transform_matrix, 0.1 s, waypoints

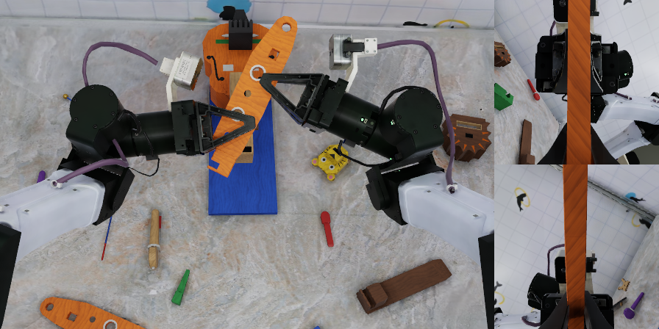R 423 -32 273, 36 92 16, 46 -3 -89, 9. L 374 -1 246, 10 -99 8, -46 2 89, 9. Camera 1 8 841, 47 -2 -88, 1 -100 2
right matrix: 0.809 0.464 0.361 0.423 -0.395 -0.026 0.918 -0.032 0.436 -0.886 0.162 0.273; gripper: 0.009
left matrix: 0.883 -0.459 0.096 0.374 0.119 0.023 -0.993 -0.001 0.453 0.888 0.075 0.246; gripper: 0.009

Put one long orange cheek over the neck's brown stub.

right matrix: 0.813 0.462 0.354 0.422 -0.388 -0.023 0.921 -0.032 0.434 -0.886 0.160 0.273; gripper: 0.000
left matrix: 0.885 -0.455 0.097 0.373 0.120 0.023 -0.992 -0.001 0.449 0.890 0.075 0.247; gripper: 0.022
